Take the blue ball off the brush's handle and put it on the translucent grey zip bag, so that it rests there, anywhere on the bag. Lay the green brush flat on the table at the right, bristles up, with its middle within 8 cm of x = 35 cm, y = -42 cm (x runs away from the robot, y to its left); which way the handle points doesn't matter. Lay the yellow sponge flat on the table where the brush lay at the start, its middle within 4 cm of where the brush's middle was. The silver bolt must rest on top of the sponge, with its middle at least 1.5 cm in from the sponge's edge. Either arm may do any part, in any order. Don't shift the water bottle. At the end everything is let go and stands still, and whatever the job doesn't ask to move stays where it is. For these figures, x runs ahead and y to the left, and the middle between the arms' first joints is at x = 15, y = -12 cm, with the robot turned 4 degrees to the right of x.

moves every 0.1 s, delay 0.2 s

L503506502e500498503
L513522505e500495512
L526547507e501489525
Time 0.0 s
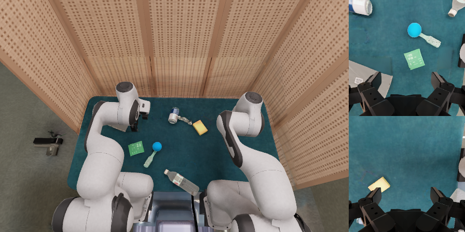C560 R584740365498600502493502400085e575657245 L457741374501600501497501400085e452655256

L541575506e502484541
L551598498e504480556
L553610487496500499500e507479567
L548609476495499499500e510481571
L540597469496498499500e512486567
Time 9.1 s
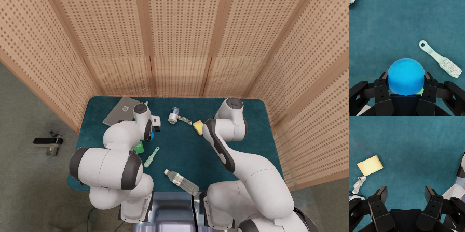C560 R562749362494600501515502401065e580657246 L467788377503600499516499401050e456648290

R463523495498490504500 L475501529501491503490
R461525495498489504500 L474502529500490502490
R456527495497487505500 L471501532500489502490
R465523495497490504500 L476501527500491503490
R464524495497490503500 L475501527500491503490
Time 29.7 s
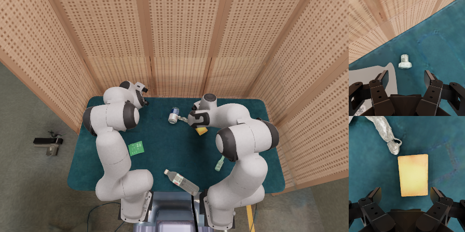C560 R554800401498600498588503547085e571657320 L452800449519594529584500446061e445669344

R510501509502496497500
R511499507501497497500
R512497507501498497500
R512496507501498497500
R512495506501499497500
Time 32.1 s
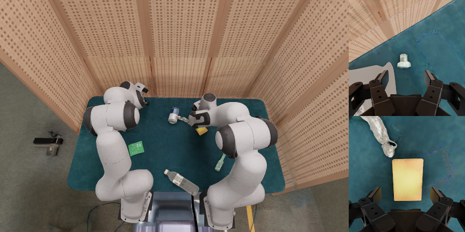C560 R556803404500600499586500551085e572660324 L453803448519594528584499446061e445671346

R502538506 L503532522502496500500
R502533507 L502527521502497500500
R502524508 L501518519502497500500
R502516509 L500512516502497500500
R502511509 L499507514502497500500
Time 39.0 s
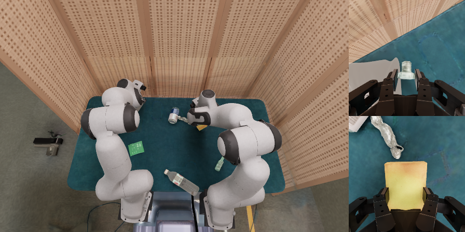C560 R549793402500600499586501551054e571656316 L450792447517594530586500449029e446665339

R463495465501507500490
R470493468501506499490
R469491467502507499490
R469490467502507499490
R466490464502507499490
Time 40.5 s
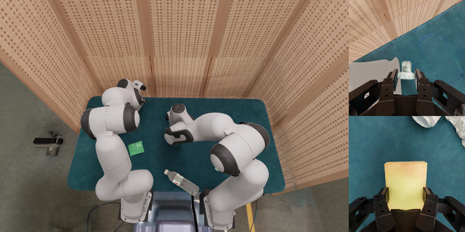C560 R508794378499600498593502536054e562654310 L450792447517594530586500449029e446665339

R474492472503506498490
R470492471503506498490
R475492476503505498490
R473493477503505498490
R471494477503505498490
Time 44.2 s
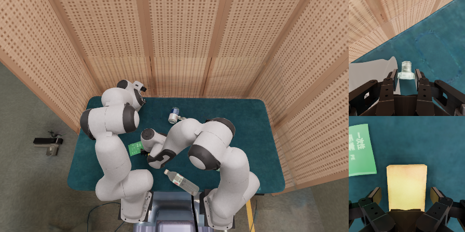C560 R473810355500600502598500520085e544664317 L451793443520594529582500442029e446663337

R523454497497500499500 L509496456500516500490
R533462500497500500500 L510496456500517500490
R540469502496499500500 L510496455499518500490
R541476502496499500500 L510497458499517500490
R545482504496499500500 L510496458499517500490
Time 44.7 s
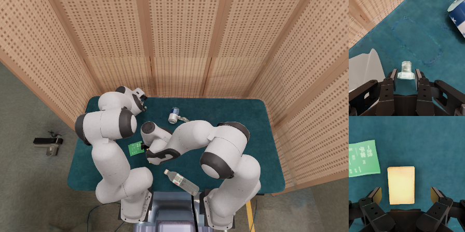C560 R478794359500600504598499519085e553657308 L455793428526594524567500426029e446658329

R547486505496499500500 L510496457500517500490
R545490504496499500500 L510496459500516500490
R546491505496499500500 L510496458500517501490
R547491506496499501500 L510496457500517501490
R545491506496499501500 L509496460499517500490
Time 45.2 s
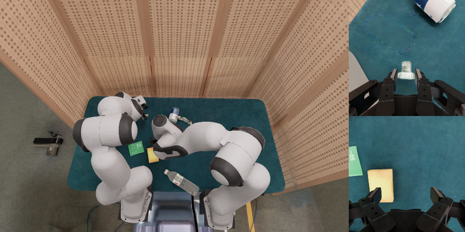C560 R495788365501600503598499518085e561652301 L459793411531594517547500412029e449654320

R546491507497499501500 L509496459499517500490
R547490507497499501500 L509496458500517500490
R544491505497498501500 L509496460500516500490
R531493500496498501500 L509496457500517500490
R518496495496499501500 L510495454500519501490
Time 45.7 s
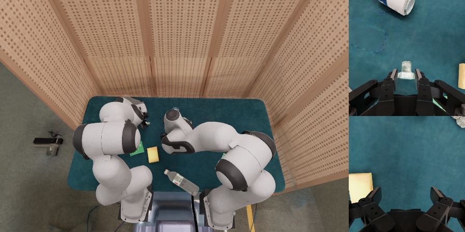C560 R511785372502600503598498519085e565651298 L462793396534594509526500403029e453651312

R507498491496499502500 L509495461500516501490
R502500489496499502500 L510495459500517501490
R501500489496498502500 L512495457501518500490
R501500489497498502500 L512495462501516500490
R501499491497499502500 L512496459501517501490
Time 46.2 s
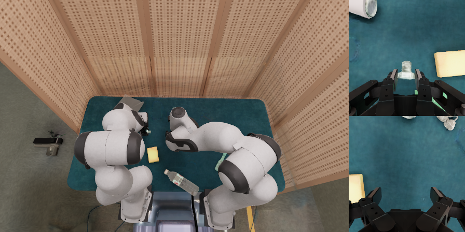C560 R514785372501600502598498519085e567650296 L465793381535594501503500400029e457649302

R501499493 L512495457500518501490
R500498496 L511495462500516501490
L511497462500517501490
L510498463501516501490
L509499465501516500490
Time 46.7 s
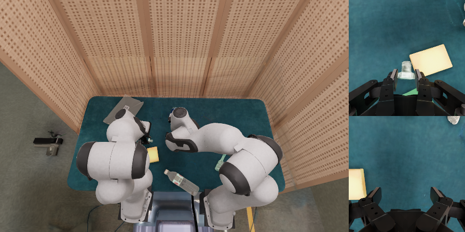C560 R514784369500600500598500520085e567650294 L469793368534594494484500401029e462649293

R501501501 L507499473501512500490
R500502501 L505503481501510500490
L505506487500509500490
L505509490500508500490
L505510493500507500490
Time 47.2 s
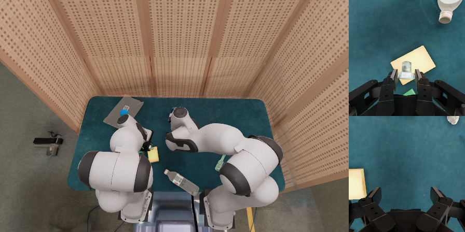C560 R514784370500600500598500519085e568650294 L471795357532594489468500405029e464649286

L504511495500506500490
L504512496500505500490
L504513497499505500490
L505514497499505500490
L505513498499504500490
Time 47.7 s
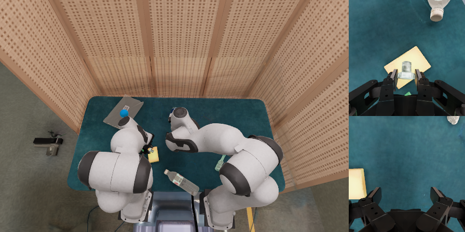C560 R514784370500600500598500519085e568650294 L471797354532594487461501408029e464649287

L505511500499503500490
L505509501
L505507502
L504506503
L504505503
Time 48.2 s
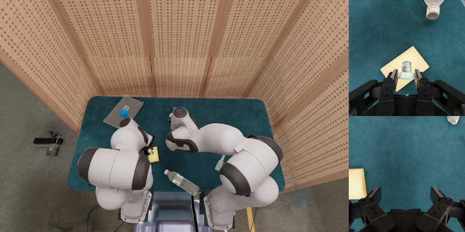C560 R514784370500600500598500519085e567650294 L471798353531594486458501409029e463649289

L504505503
L504503503
L503501504
L502500505
R499499502 L501499504
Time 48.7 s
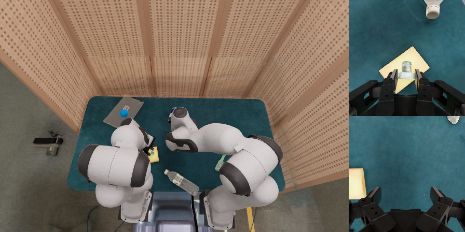C560 R514785369500600499598500519085e567650294 L472800353531594485457500410029e462649291

R499499502 L500499502
R499499502
R499499502 L498499499
R499499502 L498499499
L499499499
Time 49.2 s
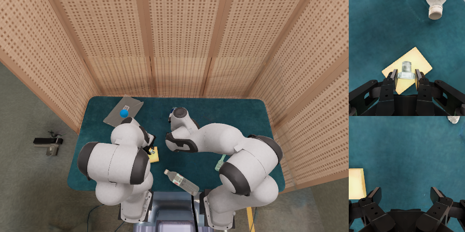C560 R514785369500600499598500519085e567650294 L473800354531594485457500410029e462649293

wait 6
L499508498
L499518498
L499523498
L500527497
L501525497
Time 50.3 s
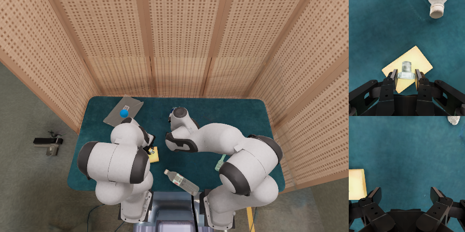C560 R514785370500600500598500519085e567650295 L472802354531594487459500409029e461649295

L501521499
L502514502
L503508505
L503504506501502498522
L503503506501502499522
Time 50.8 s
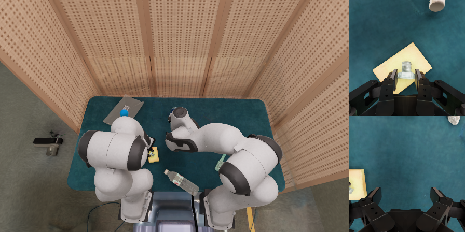C560 R514785370500600500598500519085e567650295 L471808352530594485459498409029e459649304

L502503505501502499522
L502503504501502499516
L502503503
L501503502
L501503501
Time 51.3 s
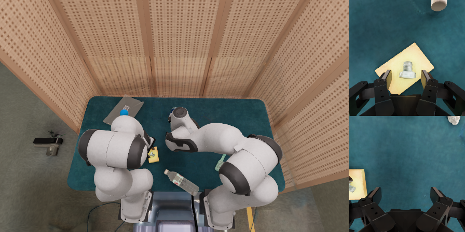C560 R514785370500600500598500519085e567650295 L472808353531594485458500409051e458650305

hold
hold
hold
hold
hold
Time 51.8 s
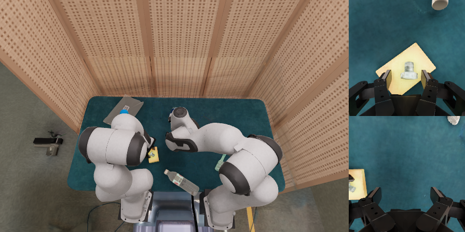C560 R514785370500600500598500519085e567650295 L472809354531594485457500410051e458650306

L497493501
L496487502
L490469504
L484451506
L478436507
L473427506
L477443500501498503500
